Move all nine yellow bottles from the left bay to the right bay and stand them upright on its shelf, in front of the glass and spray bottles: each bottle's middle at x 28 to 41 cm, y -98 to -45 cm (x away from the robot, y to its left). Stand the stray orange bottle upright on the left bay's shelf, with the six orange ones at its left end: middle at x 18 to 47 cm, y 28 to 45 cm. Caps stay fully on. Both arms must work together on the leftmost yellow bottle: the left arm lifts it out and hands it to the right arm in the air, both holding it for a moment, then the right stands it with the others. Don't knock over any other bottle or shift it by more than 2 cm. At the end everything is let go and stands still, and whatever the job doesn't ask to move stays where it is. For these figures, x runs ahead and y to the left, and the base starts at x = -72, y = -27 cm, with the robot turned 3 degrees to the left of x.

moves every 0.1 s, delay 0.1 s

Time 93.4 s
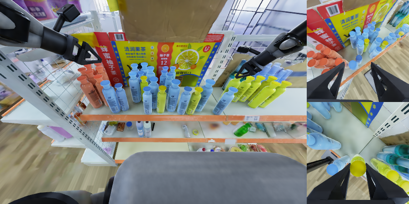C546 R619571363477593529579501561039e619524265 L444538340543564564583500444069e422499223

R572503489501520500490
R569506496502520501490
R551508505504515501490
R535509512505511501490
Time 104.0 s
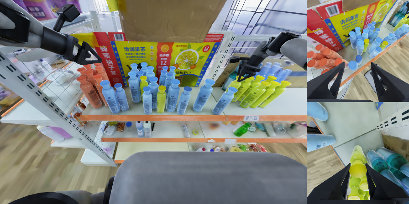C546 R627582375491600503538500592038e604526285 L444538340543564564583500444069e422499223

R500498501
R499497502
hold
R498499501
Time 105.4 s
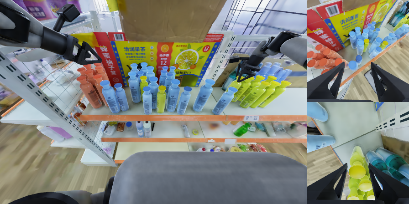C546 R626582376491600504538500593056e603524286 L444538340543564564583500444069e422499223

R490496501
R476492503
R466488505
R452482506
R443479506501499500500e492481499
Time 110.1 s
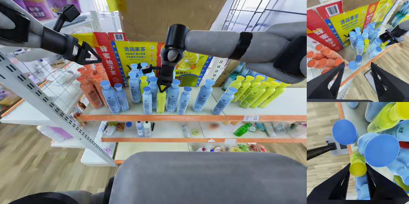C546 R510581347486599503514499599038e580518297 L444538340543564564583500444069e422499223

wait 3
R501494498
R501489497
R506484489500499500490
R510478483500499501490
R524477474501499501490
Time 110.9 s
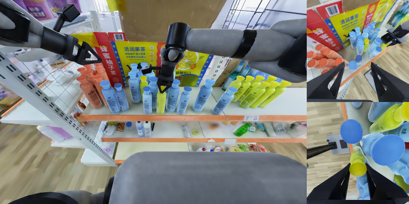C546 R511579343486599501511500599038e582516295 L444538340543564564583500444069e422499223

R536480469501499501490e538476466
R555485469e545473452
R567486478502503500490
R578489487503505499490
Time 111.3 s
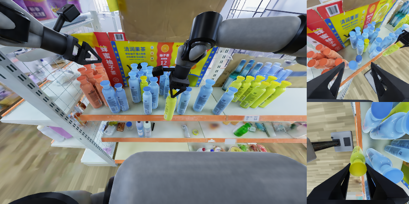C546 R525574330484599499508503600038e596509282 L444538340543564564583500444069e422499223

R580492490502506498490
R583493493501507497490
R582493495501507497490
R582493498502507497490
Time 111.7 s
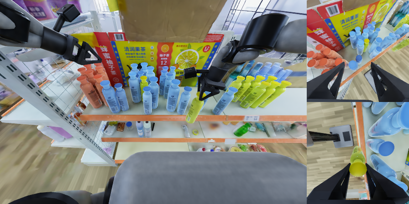C546 R555573325486599500513502599038e609503258 L444538340543564564583500444069e422499223

R581495499501508497490
R583496504500509497490
R582498507500508497490
R579499514500508498490
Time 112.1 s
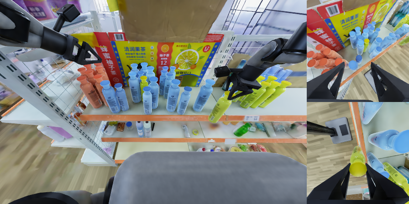C546 R585573327489599502521501598038e613502243 L444538340543564564583500444069e422499223

R577499519500508498490
R572499530501508499490
R566502536501508500490
R554504547501506502490
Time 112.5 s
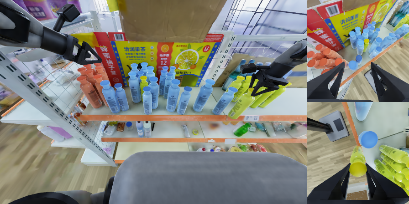C546 R616574336491600503533500594038e614504247 L444538340543564564583500444069e422499223

R546507551501505503490
R533510546501504503490
R521512538500503503490
R510513524
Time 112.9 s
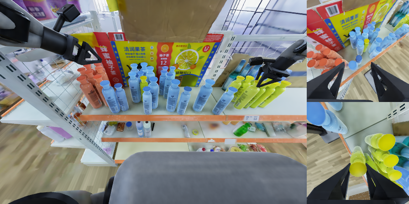C546 R635576354489599506540499592038e613513264 L444538340543564564583500444069e422499223

R504511517501501502490
R501509507
R504504504
R503501502
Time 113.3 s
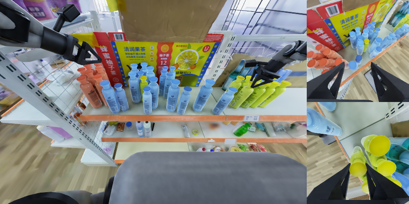C546 R636582360486599505540501591038e612518272 L444538340543564564583500444069e422499223

R503500502
R503498502
R503497502
R503497502
R503497502
R503497502
R502498502
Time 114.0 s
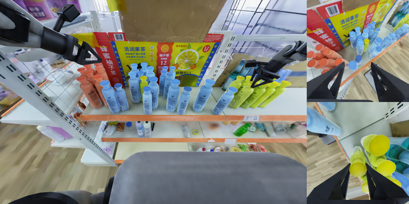C546 R636582360486599505541501591038e612518272 L444538340543564564583500444069e422499223

R501498501
R501498500
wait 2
R500499501500500500520
R500499500500500500520
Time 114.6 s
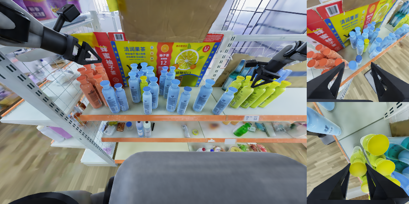C546 R636582360486599506541500591039e612518272 L444538340543564564583500444069e422499223

R500499500500500500518
hold
hold
hold
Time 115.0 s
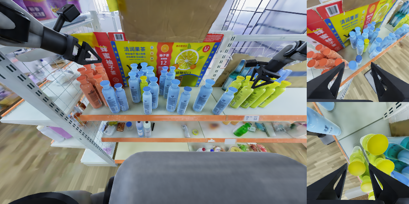C546 R636582360486599506541500591056e612518272 L444538340543564564583500444069e422499223

hold
R495495499
R491491499
R481483498
R474474498
R466469498501500501500
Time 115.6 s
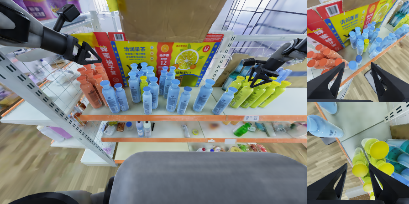C546 R631579360487599505541501591056e612516270 L444538340543564564583500444069e422499223

R463467497501501502500
R450467495502501504500
R440466495503502505500
R430470496504502507500
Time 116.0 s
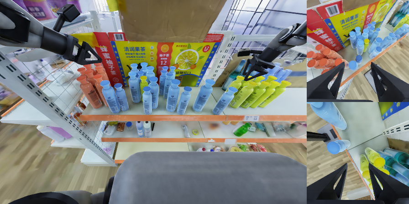C546 R613567358483598507542501591056e611509265 L444538340543564564583500444069e422499223

R427475498505502509500
R426484497504502509500
R426489497504503508500
R423494499504503508500
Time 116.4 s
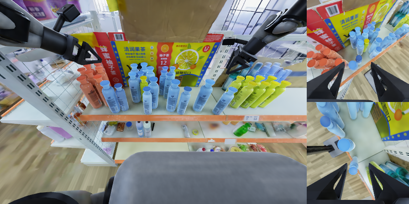C546 R585558357472595515546500589056e610505263 L444538340543564564583500444069e422499223

R420495500504502507500
R421495502503502505500
R420497502502501504500
R418500504501500503500
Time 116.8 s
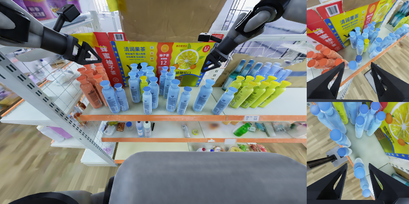C546 R551556358465591523551498586056e604507273 L444538340543564564583500444069e422499223

R418503504499500502500e470522551
R417505504498500500500e458522554
R418506506497501499500
R419510507497500498500
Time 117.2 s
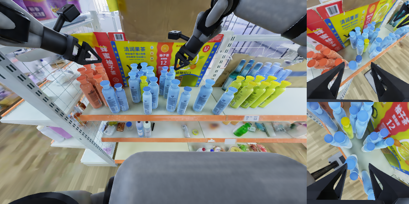C546 R525556360465591524553498585056e592513289 L444538340543564564583500444069e422499223

R420512509497499498500
R435519508497499498500e440498520
R449522507497499498500e450493510
R469517508
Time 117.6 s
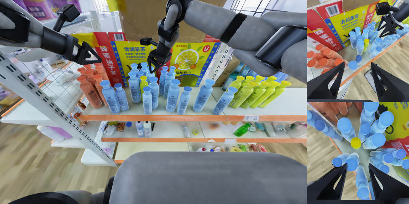C546 R498564363469593519554501584056e570517302 L444538340543564564583500444069e422499223

R479509508
R488509503
R493508501e492492498
R495505499e495491497
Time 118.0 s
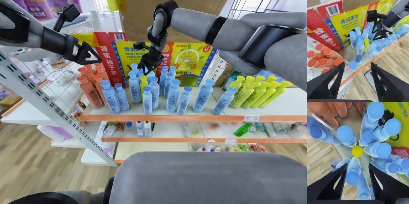C546 R492568366470593521554499584056e562516303 L444538340543564564583500444069e422499223

R497499499
R495494500
R496497499
R497499498
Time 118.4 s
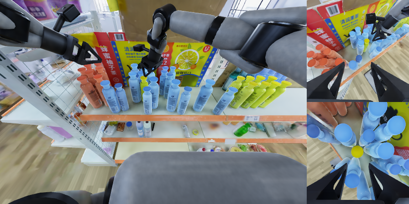C546 R492570366471593520554499584056e561515302 L444538340543564564583500444069e422499223

R497499498
R498499499
R498499499
R498499499
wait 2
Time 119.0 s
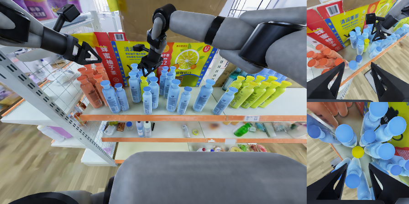C546 R491570366470593520554499584056e560515302 L444538340543564564583500444069e422499223

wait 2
R497504502
R494508504
R488518507
R485527510
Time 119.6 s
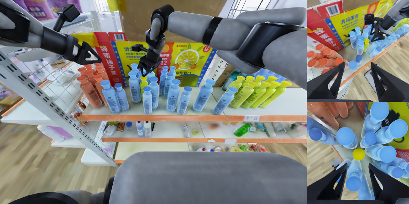C546 R489570367469593520554500584056e558516303 L444538340543564564583500444069e422499223

R486528508
R488522505
R493513504
R496508503
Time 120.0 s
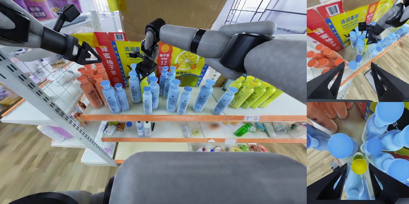C546 R483579370468593520554501584056e552520304 L444538340543564564583500444069e422499223

R500505501500500499460e496497499
R502503500500500499460
R503501500500500499460
R502500501500500499463
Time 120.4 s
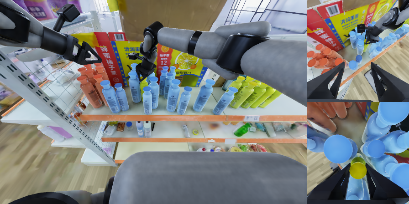C546 R482581371469593520554500584039e550520304 L444538340543564564583500444069e422499223

R502500500500500499463
R502501500500500499463
hold
R502500501
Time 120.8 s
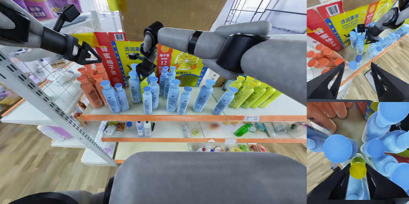C546 R483581371469593519554501584039e550519304 L444538340543564564583500444069e422499223

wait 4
R501493500
R500486500
R501473500501501501490
R502462501502501501490
R503454501503501502490
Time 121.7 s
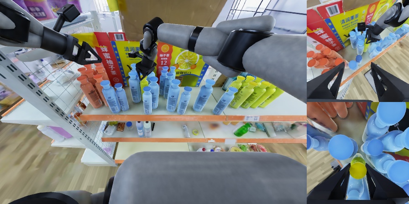C546 R483577370470593519554501584039e550517303 L444538340543564564583500444069e422499223

R506452501503501503490
R508450499503501504490
R511450498504501505490
R517446495505502507490
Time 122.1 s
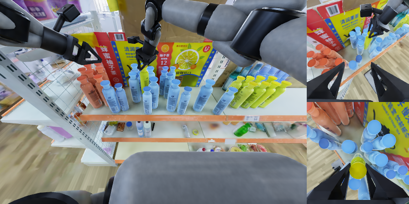C546 R485560369466592521554501584039e554509300 L444538340543564564583500444069e422499223

R523443495507503508490e534474484
R537439496509506509490e547474478
R544436496512508511490
R551448496511509511490
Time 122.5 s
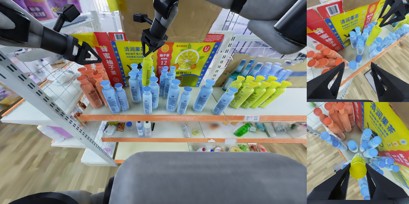C546 R493541365456585528557502582038e568502294 L444538340543564564583500444069e422499223

R555460500509509509490
R565477502506511505490
R571486503504512503490
R578499504500513499490
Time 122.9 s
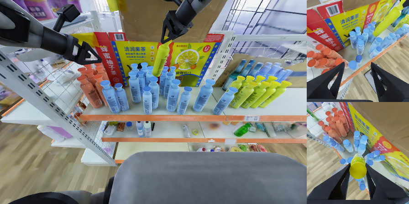C546 R518529364453578542567500574038e589498283 L444538340543564564583500444069e422499223

R580507505497513497490
R579515503495512495490e525507483
R578518502494511494490e522509485
R577520502494511495490
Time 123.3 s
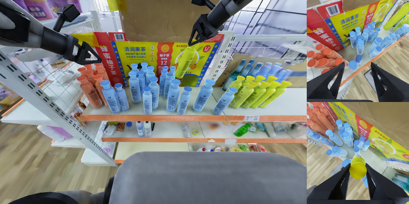C546 R548535366465583543578500563038e599500274 L444538340543564564583500444069e422499223

R576521501494512496490
R577520500495512496490
R577524498495512496490
R575527496495512497490
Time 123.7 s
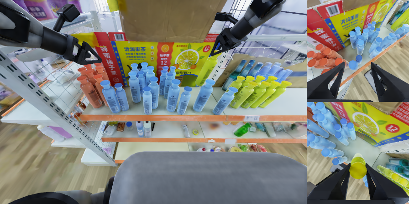C546 R573544366474588540585500553038e605503270 L444538340543564564583500444069e422499223

R574529495495512498490
R572530494496511498490
R570531492497510498490
R561535491497509498490
